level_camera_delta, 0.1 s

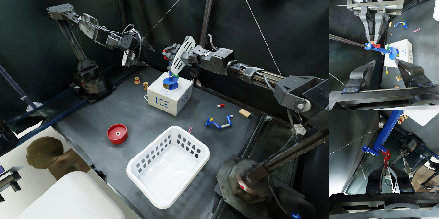R 3 324 638, -61 27 74, -53 56 -64, 7. L -65 356 651, 85 51 14, -30 69 -66, 61. Camera 654, 0 73 68, 100 0 0

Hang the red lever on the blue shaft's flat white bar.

R496502498508502491493 L500500500500500500501
